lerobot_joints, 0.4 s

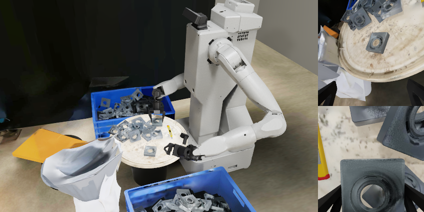R joints 21 -20 15 116 50 -37 73, 319 -117 47, 10 35 -93, 95 -33 -2, 75. L joints -29 53 5 -105 -2 -33 48, 383 319 162, 31 -81 -50, -83 3 -56, 89. Camera 881 1502 1352, -28 -78 -56, -94 34 0
{"right_j1.pos": 21.4, "right_j2.pos": -19.9, "right_j3.pos": 14.7, "right_j4.pos": 115.8, "right_j5.pos": 49.9, "right_j6.pos": -37.3, "right_j7.pos": 72.8, "right_grip.pos": 83, "left_j1.pos": -29.5, "left_j2.pos": 52.7, "left_j3.pos": 4.5, "left_j4.pos": -104.8, "left_j5.pos": -1.6, "left_j6.pos": -33.0, "left_j7.pos": 48.0, "left_grip.pos": 99}

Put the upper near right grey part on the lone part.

{"right_j1.pos": 21.4, "right_j2.pos": -19.5, "right_j3.pos": 12.9, "right_j4.pos": 121.3, "right_j5.pos": 53.8, "right_j6.pos": -39.9, "right_j7.pos": 79.4, "right_grip.pos": 60, "left_j1.pos": -29.5, "left_j2.pos": 52.7, "left_j3.pos": 4.5, "left_j4.pos": -104.8, "left_j5.pos": -1.6, "left_j6.pos": -33.0, "left_j7.pos": 48.0, "left_grip.pos": 99}
